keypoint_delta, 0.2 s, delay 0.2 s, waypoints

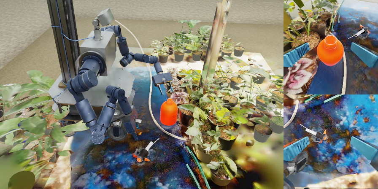R -28 1070 1142, 31 95 -1, -9 2 -100, 92. L 209 1146 1710, 31 61 -73, -91 -1 -40, 91. Camera 1410, 0 56 83, 100 0 0

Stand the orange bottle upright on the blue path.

R500500500499501495500500504 L505514490515501508485500495
